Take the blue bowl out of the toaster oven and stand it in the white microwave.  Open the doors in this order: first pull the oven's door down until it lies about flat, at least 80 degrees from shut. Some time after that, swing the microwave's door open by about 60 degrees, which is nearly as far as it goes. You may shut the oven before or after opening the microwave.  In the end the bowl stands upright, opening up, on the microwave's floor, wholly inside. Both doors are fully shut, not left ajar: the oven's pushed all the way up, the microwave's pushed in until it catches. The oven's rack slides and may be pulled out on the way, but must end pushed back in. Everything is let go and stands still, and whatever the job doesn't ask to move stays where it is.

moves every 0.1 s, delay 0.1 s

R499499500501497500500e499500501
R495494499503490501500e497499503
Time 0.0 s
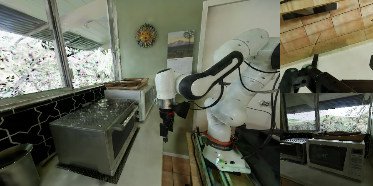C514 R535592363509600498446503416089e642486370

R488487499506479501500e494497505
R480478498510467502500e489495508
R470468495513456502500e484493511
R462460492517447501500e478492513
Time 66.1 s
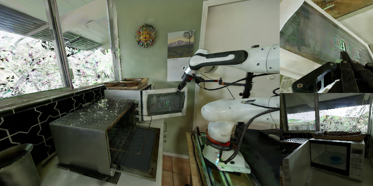C514 R577553453466588533434502425000e640514321

R493502547498498501500
R490501553497495501500e479441554
R487497557496494501500e479439562
R485496556496494502500
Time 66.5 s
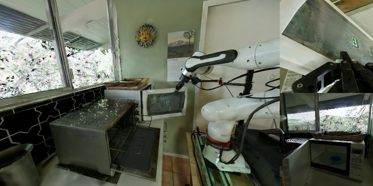C514 R576554462466588533436504423000e638506327

R481495558496494502500
R477496559496494503500
R474496559496493503500
R471496559496493503500
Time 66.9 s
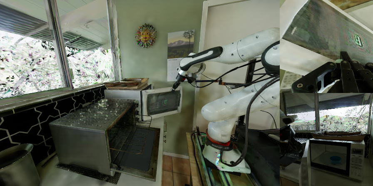C514 R573554475465588531441504420000e633494341

R469496559497493503500
R467497559497494503500
R464497558498494503500
R462497557498494502500
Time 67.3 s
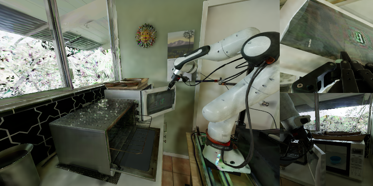C514 R565554489462589527447503415000e629485359

R460498556498494502500
R458498554498494502500
R456498552498494503500
R455499551498493503500
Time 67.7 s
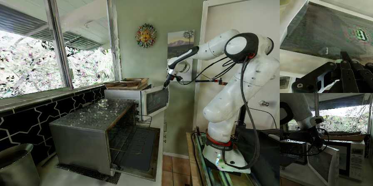C514 R556554499461589524452503412000e623481372

R455499548498494503500
R455499545498494502500
R458499539498495502500
R462499534498495502500
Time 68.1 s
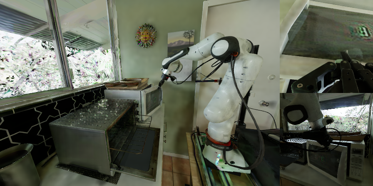C514 R544554510459589522458503409000e616481385

R468499527497496502500
R473499522497496502500
R477499518497497502500
R479499516497497502500
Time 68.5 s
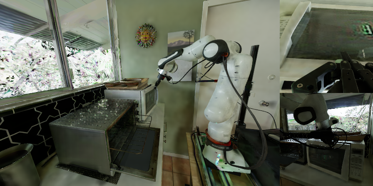C514 R537554515459589520461503408000e611481392

R480499514497498502500
R478499515497498503500
R477499515498498503500
R475499516498498503500
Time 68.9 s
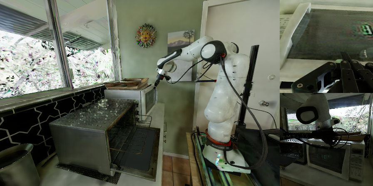C514 R536554516459589518463502407000e609481394

R474499516498499503500
R474499516499500504500
R474499515499500504500
R475499515499500504500
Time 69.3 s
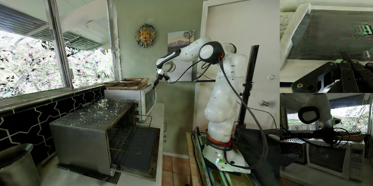C514 R533554517459589518464502407000e608482396

R477499514499501503500
R481499513499501503500
R486500512499501503500
R489500512498502503500
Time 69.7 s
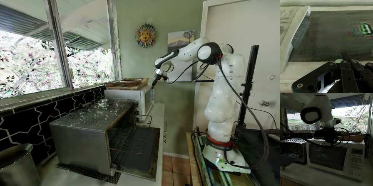C514 R530553518458589518466502406000e607482398

R498500508498502503500
R506500505498502503500
R517489490498502503500
R526477474498502503500
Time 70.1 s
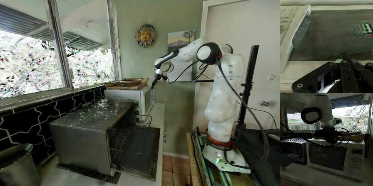C514 R530553518458589518465502406000e608482396

R534467458498501502500
R540461446
R543459440
R545462439
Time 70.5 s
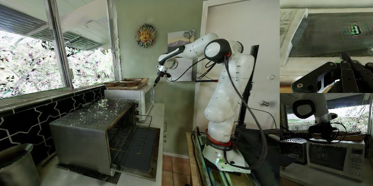C514 R538542507456588518466502406000e615481386

R544464439498503500500
R543466441498503500500
R532478457498503500500e519508455
R521490474497504500500e509505472
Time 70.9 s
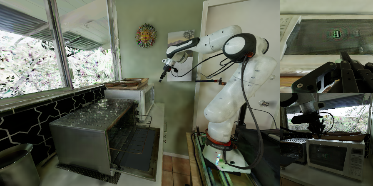C514 R548531493455588518467502406000e624481372

R511501488497504499500
R504507497496503499500
R501507501496503499500
R501505502497503499500
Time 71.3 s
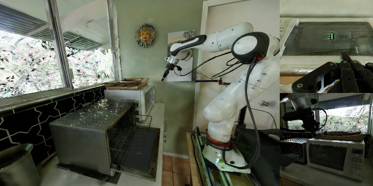C514 R552530488455588518466502406000e627483365

R501502503497503499500
R500500503
R500498502
R499497502
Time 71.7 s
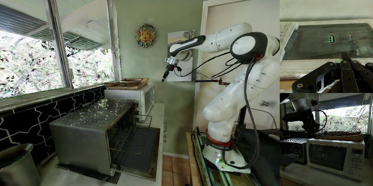C514 R552531488457589517464500407000e626483366

R499496502
R499497502
R499498501
hold
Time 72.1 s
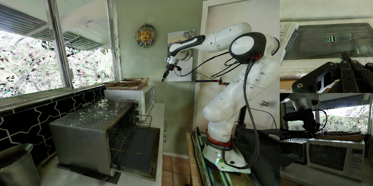C514 R552530489457589517464500407000e626483366

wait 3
R496501497e502501498
R487505490e503501498
R472510478499499500500e505501496
R455517463498499499500e508502495
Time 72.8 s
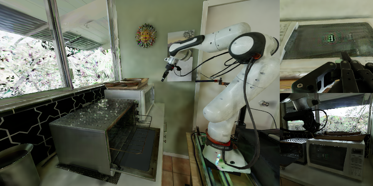C514 R551530488457589516464500407000e626482366

R440525446497498498500e513503493
R431531431498498498500e517505491
R428536416500499497500e523506489
R431540402501499497500e528508487
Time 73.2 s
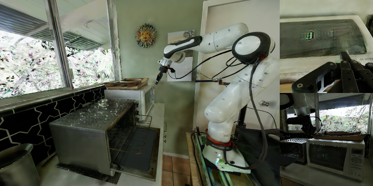C514 R532537473459591510466495406000e626483367

R438542389502499497500e533509486
R448544380503499498500e537511487
R460546375504499500500e541512490
R473547373505498501500e544513493
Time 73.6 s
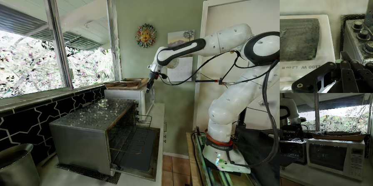C514 R510549439464593507468495405000e631484365

R487547374506498503500e546514497
R500545379506498504500e547515501
R511543387506498506500e547516504
R520541398506497507500e546516508
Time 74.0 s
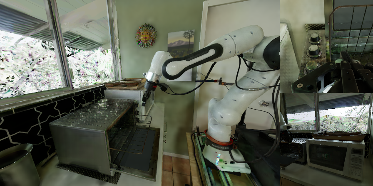C514 R502564395465593509471498404000e641486365

R526538411505497508500e544516511
R529534425504497509500e541516513
R529529439503497509500e537515514
R527524453503497509500e533514514
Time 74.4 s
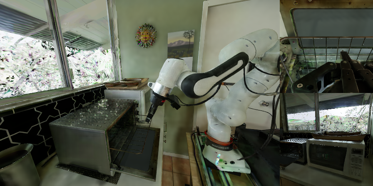C514 R508574370462592510474500404000e649489367

R523518466502498508500e528512513
R518512480502498507500e522510510
R512506492501499506500e517508507
R507503499501499505500
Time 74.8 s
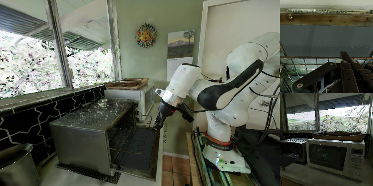C514 R514580358458590511475500403000e654491370

R504501502501499504500
R503501502501499504500
R503501502501499504500
R503501502501499504500
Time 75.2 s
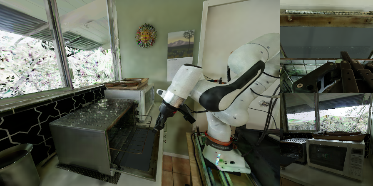C514 R514580358457590511475500403000e655491370

R504501501501499503500
R504500501
R503499501
hold
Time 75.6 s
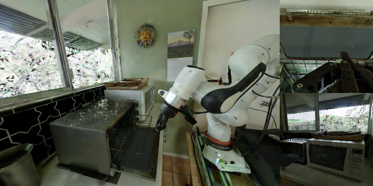C514 R515580358455588512476501403000e656492371

hold
hold
hold
hold
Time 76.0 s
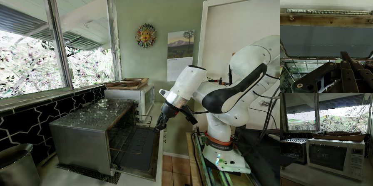C514 R515580359454588512476500403000e658493371

R499501499
R499501498
R499501498
R499501498
R499501499
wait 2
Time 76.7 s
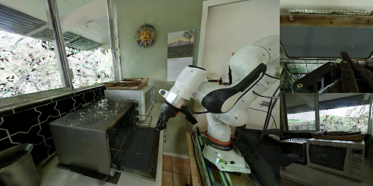C514 R515580359454588512476500403000e657493371

hold
R498499499
R498498499
hold
hold
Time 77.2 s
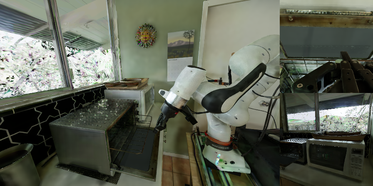C514 R515580358454588512476500403000e657492371

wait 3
R495510503
R489520504
R481524506
R476526509
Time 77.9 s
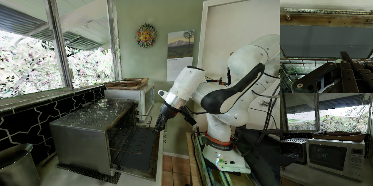C514 R513582358454588511477500403000e653490371

R468521511501501501500
R460513511501501503500
R453507511501501505500
R448504511501501506500
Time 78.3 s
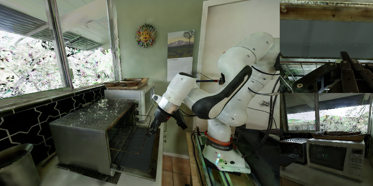C514 R505587362453587511477500403000e642486368

R453502509501501505500
R451499509501501506500
R449497509500501506500
R456496507500501506500
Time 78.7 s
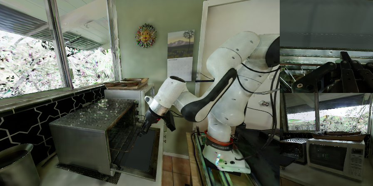C514 R492589365449585513477501403000e627483366

R457496506500501506500
R457495506500501506500
R461495505500501506500
R465494504499501505500
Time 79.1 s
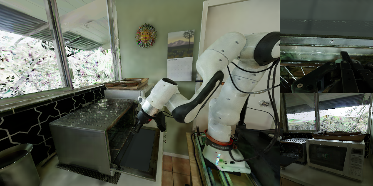C514 R483589368446583514477502403000e618482365

R472494502499501504500
R477493501499501503500
R480493500
R483493500
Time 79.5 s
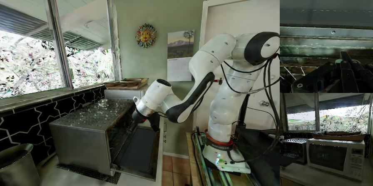C514 R476589369445582514477501403000e611482366

R484493499
R485493499
R486493499
R488493499
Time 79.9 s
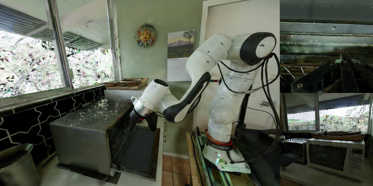C514 R473589370445582514477501403000e608482367

R490493498
R491493498
R501490496
R510487494
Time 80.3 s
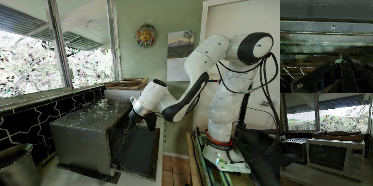C514 R472589370445582514477500403000e607482368

R519487482500501503500
R528488472501501503500
R537491465502501503500
R535493475502502502500
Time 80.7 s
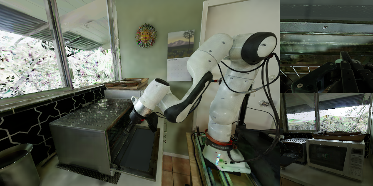C514 R474588364443582511478499402000e610482367

R537495477502503502500
R539496478502504502500
R541497474502504502500
R535498481502505502500
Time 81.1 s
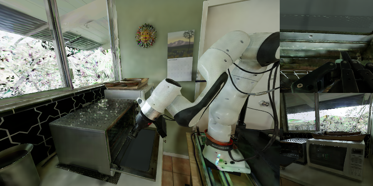C514 R482587354442581511480498402000e618483362

R537499480502505502500
R539500480502505502500
R542502475502504501500
R535502483502504501500
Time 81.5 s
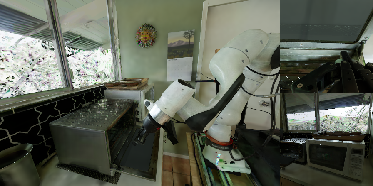C514 R490587345441580511479498402000e627484359

R536503484502504501500
R538505484502505502500
R543508480502505501500
R535507486502504501500
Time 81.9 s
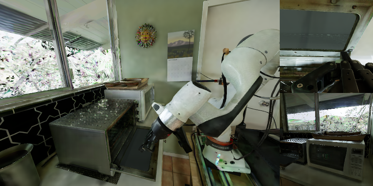C514 R499588336441580511480499402000e636487358

R536508488502504502500
R537509488502505502500
R542513485502505501500
R535510490502504501500
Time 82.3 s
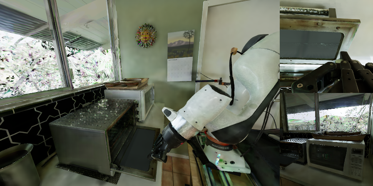C514 R507590329441580512480499402000e642489357

R535513491502504502500
R534516491501505503500
R531517493501505503500
R523527499502505504500
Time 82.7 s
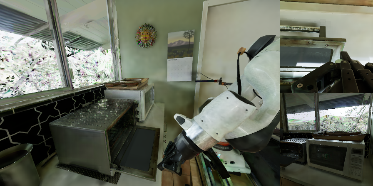C514 R517595321441580512480499402000e648492356

R514536506503504506500
R506534511502504506500
R495536517502504507500
R488533520502504507500
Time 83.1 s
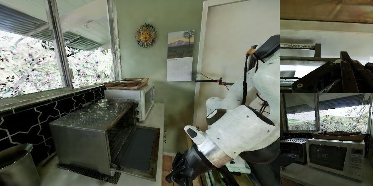C514 R521604319439578513479500402000e649494351

R485532520502504507500
R487522518502504506500
R485515518503503505500
R484510517502503505500
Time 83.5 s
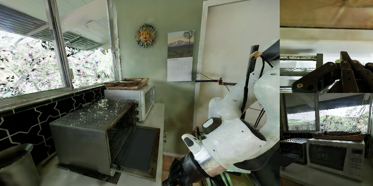C514 R518612321436576514478499402000e645498341

R483508516502502504500
R483507515502502504500
R484506514503502503500
R485506512503502503500
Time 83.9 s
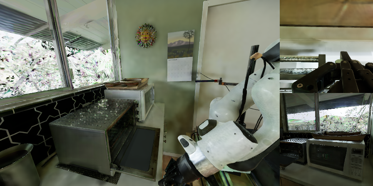C514 R514614323435575514477498403000e641499337

R486506511503502502500
R487506512503502502500
R488506512503501502500
R491506511502501502500
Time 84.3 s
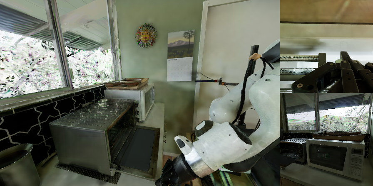C514 R512615324435575514477499403000e639500335

R494505510502501502500
R496505510503501502500
R497504509503501502500
R497504509503501502500
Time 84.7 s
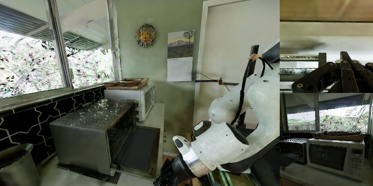C514 R510615324435575514477498403000e637500333

R497503510503501502500
R497502509502501502500
R497501507
R499501505
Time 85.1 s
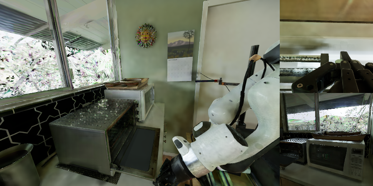C514 R510616326434574516477500403000e637501332

R501501503
R502500501
R502500501
R502500500
